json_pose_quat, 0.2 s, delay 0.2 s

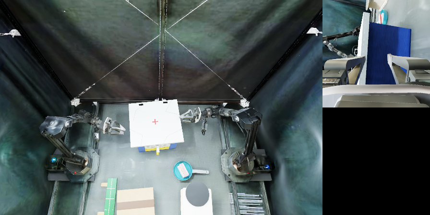R 243 -119 154, -29 96 2, 1 2 -100, 39. L 169 221 132, -34 -92 -21, -9 25 -96, 39. Camera -223 18 1238, 45 -2 -90, 0 -100 2
{"right": {"position": [0.243, -0.119, 0.154], "rotation": [0.707, -0.693, -0.105, 0.099], "gripper": 0.039}, "left": {"position": [0.169, 0.221, 0.132], "rotation": [0.162, -0.071, -0.773, 0.609], "gripper": 0.039}}

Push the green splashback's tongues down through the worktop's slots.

{"right": {"position": [0.245, -0.157, 0.165], "rotation": [0.682, -0.721, -0.083, 0.087], "gripper": 0.040}, "left": {"position": [0.128, 0.232, 0.112], "rotation": [0.264, -0.046, -0.828, 0.493], "gripper": 0.034}}
